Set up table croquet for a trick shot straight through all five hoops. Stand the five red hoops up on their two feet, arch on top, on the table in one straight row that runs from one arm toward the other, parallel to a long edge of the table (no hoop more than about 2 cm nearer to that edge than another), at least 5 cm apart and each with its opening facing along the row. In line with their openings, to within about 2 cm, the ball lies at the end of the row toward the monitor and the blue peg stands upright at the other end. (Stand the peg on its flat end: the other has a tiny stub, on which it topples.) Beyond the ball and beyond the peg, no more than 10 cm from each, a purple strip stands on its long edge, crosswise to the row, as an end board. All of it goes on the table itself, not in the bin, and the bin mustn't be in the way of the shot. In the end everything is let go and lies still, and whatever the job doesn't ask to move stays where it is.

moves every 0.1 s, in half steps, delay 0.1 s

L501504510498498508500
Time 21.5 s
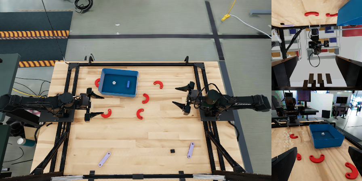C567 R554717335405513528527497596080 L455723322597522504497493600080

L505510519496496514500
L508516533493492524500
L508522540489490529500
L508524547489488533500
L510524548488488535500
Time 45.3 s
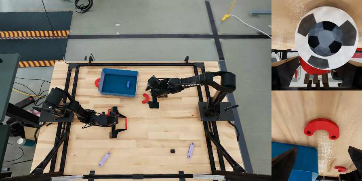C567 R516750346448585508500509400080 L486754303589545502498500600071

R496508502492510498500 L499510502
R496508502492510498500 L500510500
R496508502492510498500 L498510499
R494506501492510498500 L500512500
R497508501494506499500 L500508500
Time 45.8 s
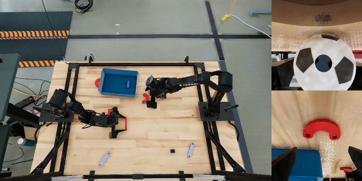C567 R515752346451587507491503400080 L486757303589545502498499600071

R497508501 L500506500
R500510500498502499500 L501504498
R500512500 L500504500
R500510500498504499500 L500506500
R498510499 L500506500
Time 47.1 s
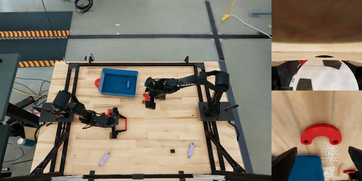C567 R515755346452587506488500401080 L486758303590545502498500600071

R498510503499502502500
R499506502
R498506499
R499508502
R500512500
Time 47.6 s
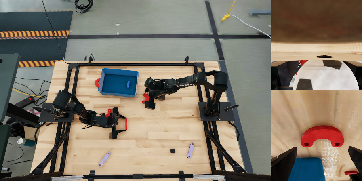C567 R514757346451587506487500401080 L486758303590544502498500600071

R500510500
R498508499
R498508499
R500510500
R500510500
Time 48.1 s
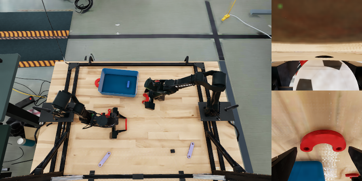C567 R514759347451587506487500401080 L486758303590544502498500600071

R500510500
R500506500
R500504500
R501504498499500502460
R500502500499500502460
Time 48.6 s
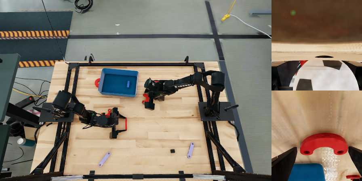C567 R514760347451587506487500401076 L486758303590544502498500600071

R501502498500500500460
R501502498501500498460
R502502501500500500460
hold
hold
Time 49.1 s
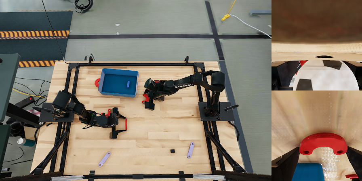C567 R514760347450586506487500401072 L486758303590544502498500600071

hold
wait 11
R500490500
R500478500
R498468499504496500490
R492462498508492502490
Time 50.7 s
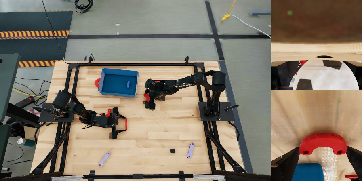C567 R515758346451587506488500401072 L486758303590544502498500600071

R493466496509490501490
R495476497506494501490
R493480493512486503490
R487480487521474504490
R486480484527468502490
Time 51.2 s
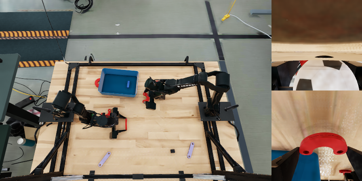C567 R513753344450586508501510400072 L486758303590544502498500600071

R486482484529470502490
R487484483528470501490
R485484482527470502490
R486484484527470502490
R487484483528470501490
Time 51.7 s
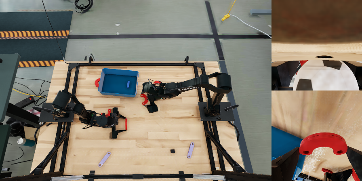C567 R511751341447584513525530408072 L486758303590544502498500600071

R487484483528472501490
R487484483529472502490
R487484483529472502490
R488484481528472501490
R487484480528472501490
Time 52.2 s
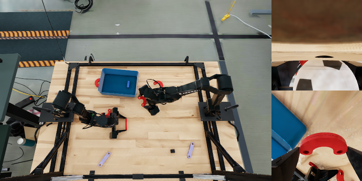C567 R508748336443580519549551429072 L486758303590544502498500600071

R488484481528472501490
R492488490518482502490
R492488490516486501490
R491488488518484502490
R492488486518482502490
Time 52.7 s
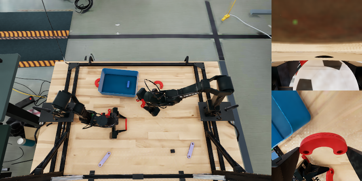C567 R506746332440577522560562450072 L486758303590544502498500600071

R492488490516484501490
R492488490517484499490
R490486489516486501490
R494490491513488501490
R494490491512490503490
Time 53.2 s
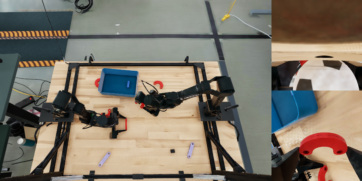C567 R505745330438575523566566465072 L486758303590544502498500600071

R494490491513490501490
R494490491512488500490
R494490491512488500490
R495492492512490500490
R494488491513490501490
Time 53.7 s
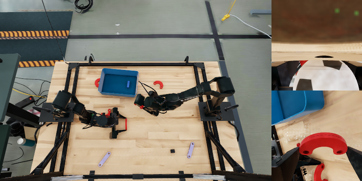C567 R504744328436572525570569480072 L486758303590544502498500600071

R494490491513490501490
R494492491513490501490
R496492491512488500490
R495492492512490500490
R496494495507494500490
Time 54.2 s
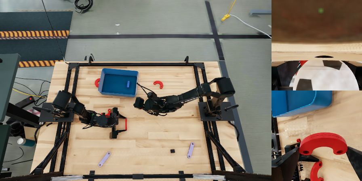C567 R503743326434570526571570493072 L486758303590544502498500600071

R497494498
R498494499
R498494499
R497494498
R496494500
R497494501
R498494499
R498496499
R497494498
R498494499
R496494500
R497494501
R498494499
R496494500
R497494501
R498494499
R498496499
R497494501
R498494499
R497494498
R497494498
R496494500
R497494501
R496494500 L500498500501502498514
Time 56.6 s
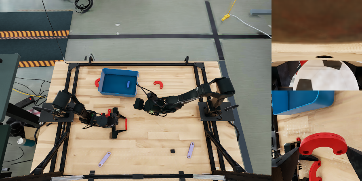C567 R503743326434570527572570496072 L486758303590544502498500600071

R498494499 L499502502500502500509
R497492498 L500500500500500500508
R498494499 L503496499
R498494499 L501498498
R497492501 L503494499
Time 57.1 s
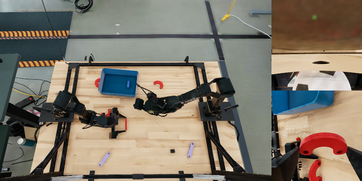C567 R503743326434570527572570496072 L485759303589545502498499600079

R497496501 L503496499
R497496493508492502490 L494488499
R497498486518482502490 L488480497
R498502485519482500490 L485476502501502498500
R497502489516486501490 L485474505502504501500
